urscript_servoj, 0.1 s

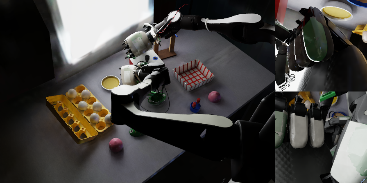R joints -11 -98 115 -110 47 -14, 609 20 125, 17 -2 -98, -4 -100 1, 29, tips 37 98 78, 40 43 83, 23 72 13, 39 70 1, 56 70 -11. L joints 26 -87 71 -109 -74 72, 539 36 97, 70 -69 -17, 59 70 -41, 0, tips 26 -86 71, 23 -58 74, 15 -74 14, 32 -74 2, 48 -75 -9. Camera -154 505 959, 52 -34 -78, -55 -84 0
servoj([-0.1984, -1.7186, 2.0112, -1.9191, 0.8250, -0.2390]) # right
rq_move(178) # right
set_thumb([0.037, 0.098, 0.078]) # right
set_index([0.040, 0.043, 0.083]) # right
set_middle([0.023, 0.072, 0.013]) # right
set_ring([0.039, 0.070, 0.001]) # right
set_little([0.056, 0.070, -0.011]) # right
servoj([0.4556, -1.5271, 1.2320, -1.8985, -1.2889, 1.2606]) # left
rq_move(255) # left
set_thumb([0.026, -0.086, 0.071]) # left
set_index([0.023, -0.058, 0.074]) # left
set_middle([0.015, -0.074, 0.014]) # left
set_ring([0.032, -0.074, 0.002]) # left
set_little([0.048, -0.075, -0.009]) # left

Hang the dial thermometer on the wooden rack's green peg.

servoj([-0.1318, -1.6897, 1.9689, -1.9884, 0.8379, -0.1690]) # right
rq_move(255) # right
servoj([0.4544, -1.5219, 1.2328, -1.9130, -1.2716, 1.2738]) # left
